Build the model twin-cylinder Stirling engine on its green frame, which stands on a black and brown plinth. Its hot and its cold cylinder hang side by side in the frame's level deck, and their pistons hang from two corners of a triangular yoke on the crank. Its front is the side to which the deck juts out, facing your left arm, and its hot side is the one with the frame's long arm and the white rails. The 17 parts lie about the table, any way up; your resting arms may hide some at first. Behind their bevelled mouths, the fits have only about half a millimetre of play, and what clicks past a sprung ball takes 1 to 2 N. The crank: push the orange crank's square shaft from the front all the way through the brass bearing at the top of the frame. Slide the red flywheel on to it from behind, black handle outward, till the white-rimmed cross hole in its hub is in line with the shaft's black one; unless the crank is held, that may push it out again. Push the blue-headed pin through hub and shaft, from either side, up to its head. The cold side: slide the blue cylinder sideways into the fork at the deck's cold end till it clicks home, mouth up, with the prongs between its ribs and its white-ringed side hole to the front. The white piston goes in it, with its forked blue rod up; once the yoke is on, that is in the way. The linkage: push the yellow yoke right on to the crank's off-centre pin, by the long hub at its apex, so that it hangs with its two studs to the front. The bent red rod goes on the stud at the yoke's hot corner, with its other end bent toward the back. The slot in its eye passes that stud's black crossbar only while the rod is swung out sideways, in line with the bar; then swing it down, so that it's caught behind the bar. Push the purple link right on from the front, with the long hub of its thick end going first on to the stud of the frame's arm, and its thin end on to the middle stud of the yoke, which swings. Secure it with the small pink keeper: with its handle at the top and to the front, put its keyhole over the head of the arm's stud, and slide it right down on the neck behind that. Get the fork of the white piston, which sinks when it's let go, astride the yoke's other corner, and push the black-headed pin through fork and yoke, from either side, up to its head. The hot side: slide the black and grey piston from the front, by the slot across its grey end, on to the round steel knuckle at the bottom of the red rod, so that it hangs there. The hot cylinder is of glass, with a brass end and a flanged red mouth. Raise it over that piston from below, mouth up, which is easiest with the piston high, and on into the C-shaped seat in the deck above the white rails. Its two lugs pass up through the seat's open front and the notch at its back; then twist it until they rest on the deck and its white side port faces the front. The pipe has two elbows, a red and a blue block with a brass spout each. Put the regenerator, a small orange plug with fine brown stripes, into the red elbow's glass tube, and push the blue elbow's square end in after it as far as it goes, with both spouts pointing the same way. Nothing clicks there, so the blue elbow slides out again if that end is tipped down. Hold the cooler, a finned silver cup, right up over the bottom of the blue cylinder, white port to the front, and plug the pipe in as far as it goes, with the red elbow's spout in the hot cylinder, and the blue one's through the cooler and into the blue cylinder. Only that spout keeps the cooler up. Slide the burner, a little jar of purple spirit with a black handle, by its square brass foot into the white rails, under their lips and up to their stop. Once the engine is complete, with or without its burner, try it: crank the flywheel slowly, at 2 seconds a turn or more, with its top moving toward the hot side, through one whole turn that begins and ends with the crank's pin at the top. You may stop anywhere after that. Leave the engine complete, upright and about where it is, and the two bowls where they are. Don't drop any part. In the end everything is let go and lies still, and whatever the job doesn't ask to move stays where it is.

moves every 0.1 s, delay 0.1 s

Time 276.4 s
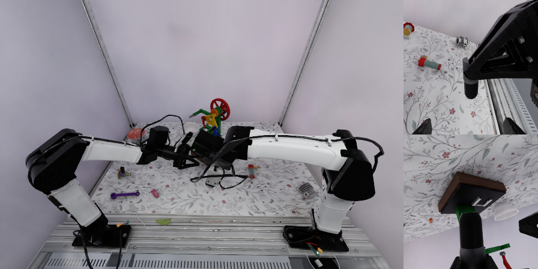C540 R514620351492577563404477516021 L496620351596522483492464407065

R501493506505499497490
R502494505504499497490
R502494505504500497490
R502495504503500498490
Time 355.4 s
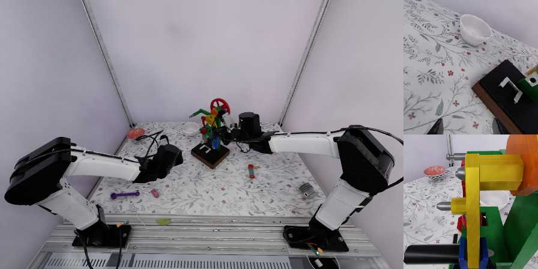C540 R511612389430532564567499574018 L465634375514544589590458507045

L455510478483475492495
L456506478484474491500
L456503479484474491500
L456503478484474491500
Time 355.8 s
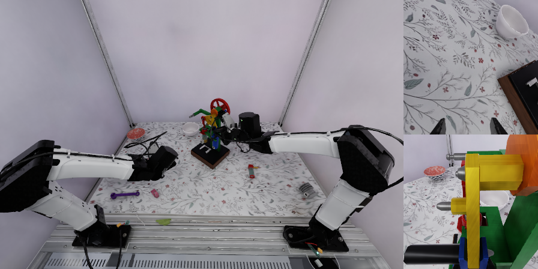C540 R511612389430532564567499574018 L455638369501558582583454532040

L455503478484474491500
L454505477483474491500
L455505475482475491500
L457504475482475490500
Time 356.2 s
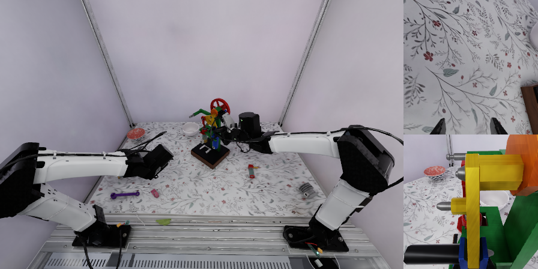C540 R511612389430532564567499574018 L444640363489569571570454555040

L458504474482476490500
L459504473483476491500
L460504472482477491500
L460504471482477491500
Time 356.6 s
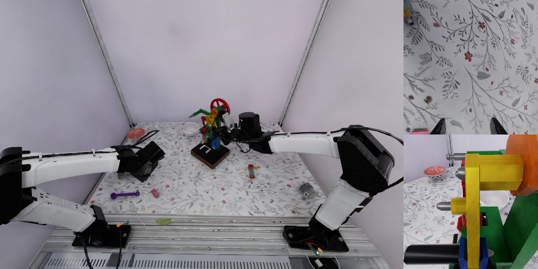C540 R511612389430532564567499574018 L432643357483580557551458575040

L460505470481477491500
L460505469481477492495
L461507468480478492495
L461508466480478492500
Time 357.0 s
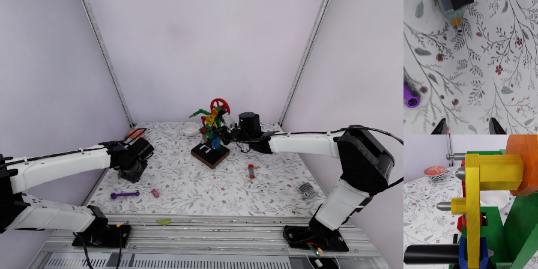C540 R511612389430532564567499574018 L422644352481589541529465589037

L462508465480479492500
L465508464480480492500
L469509464480483493500
L475508466482486495500
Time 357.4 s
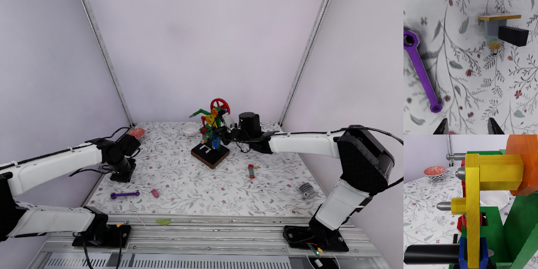C540 R511612389430532564567499574018 L411646347483595525506475597036

L484506471485492497500
L487504474487494497500
L487504476488495498500
L486504476488494498500
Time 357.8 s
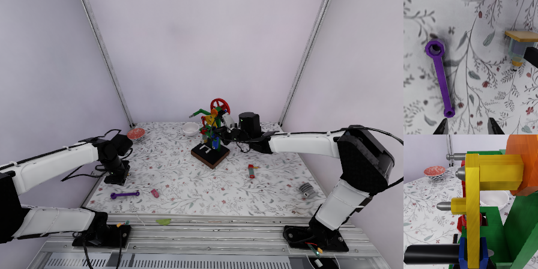C540 R511612389430532564567499574018 L406647344486598516495483598036

L487503476488495498500
L489503476488495498500
L489503477489495498500
L489503477489495498500
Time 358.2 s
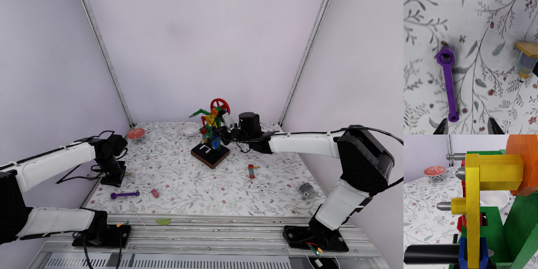C540 R511612389430532564567499574018 L403648342488599511489488599036

L491503478489496499500
L494502479490497499500
L497502481491499500500
L497502482491499500500
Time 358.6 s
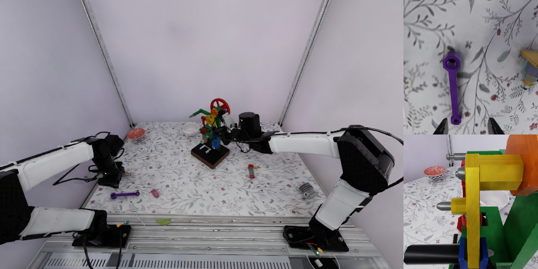C540 R511612389430532564567499574018 L401648341489599508486490599036

L497502482491499500500
L497502482492499500500
L497502484492499500500
L498501487494499500500
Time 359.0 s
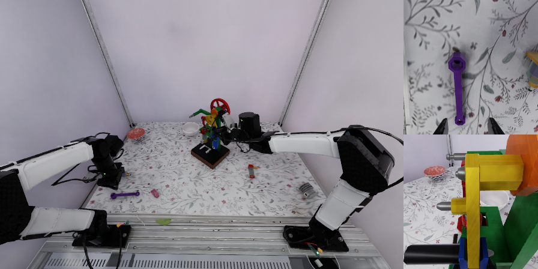C540 R511612389430532564567499574018 L401648339490599505486493599036

L499501491496499500500
L500500496
hold
hold
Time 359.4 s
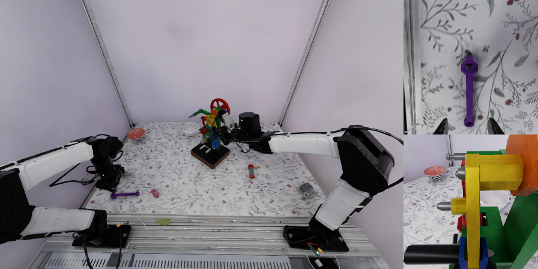C540 R511612389430532564567499574018 L401649336490599501485498599036

hold
hold
L498514502
L496525502
L495532502501500501500
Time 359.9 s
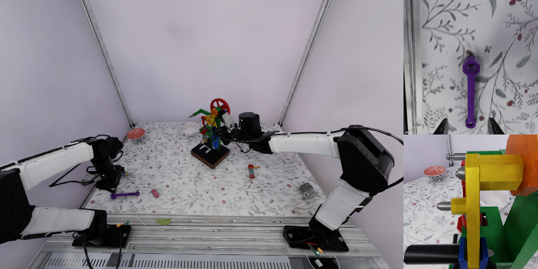C540 R511612389430532564567499574018 L400650335490599499485499599036

L497522508503501501500
L498517513505501501500
L498514514506501501500
L497516511505501501500
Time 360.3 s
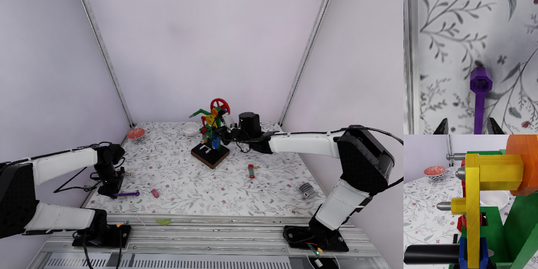C540 R511612389430532564567499574018 L400658333490599496484502599036

L496514510505501501500
L497509511505501501500
L497507510505501501500
L497507509504501501500
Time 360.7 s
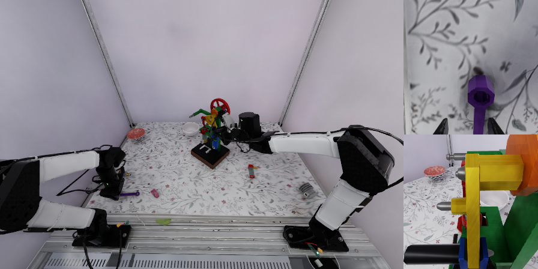C540 R511612389430532564567499574018 L399662334490599497484501599036

L497509508503501501500
L497509507503501501500
L497509508503501501500
L498505508504501501500
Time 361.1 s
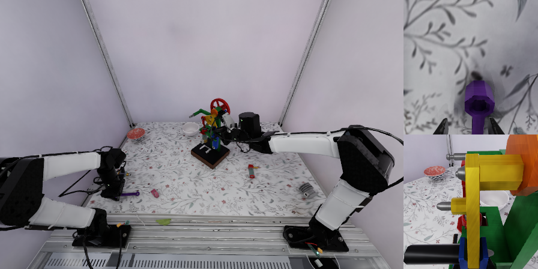C540 R511612389430532564567499574018 L399665334490599497484501599036

L498503508504501501500
L498501507504501501500
L498500507503501501500
L498500506503501501500
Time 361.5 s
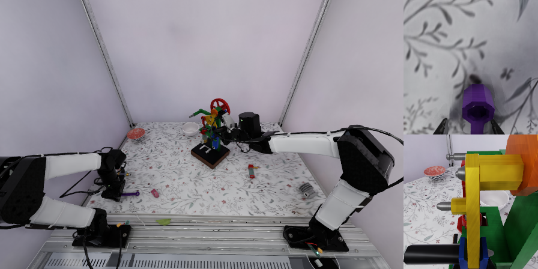C540 R511612389430532564567499574018 L399666334490599498484500599036

L498499506503501501500
L498499506503501501500
L498499504
L498499502
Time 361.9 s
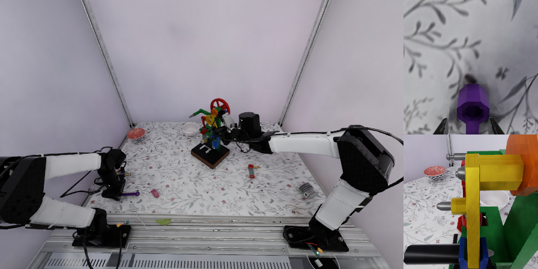C540 R511612389430532564567499574018 L399666335490599500484499599036

L498499501
hold
L499499500500500501464
L500499500500500501464
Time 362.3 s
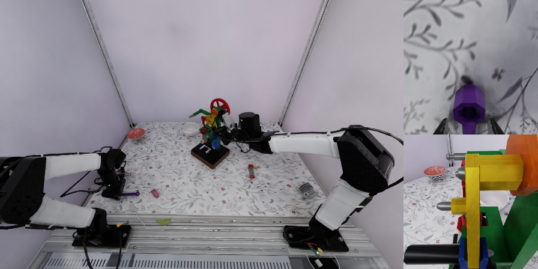C540 R511612389430532564567499574018 L398666336489599501485498599027

L500500500500500500481
L501500500500500500491
L501500500500500500491
L501500500500500500491
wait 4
L500491500
L500482500
L512472508506503498491
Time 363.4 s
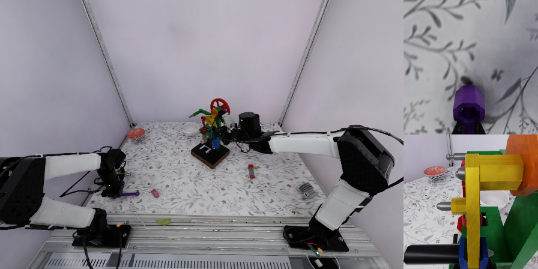C540 R511612389430532564567499574018 L398666336489599501485497599010

L524465519512506495491
L534465526516509493491
L538469527517509491491
L534476522513507492491
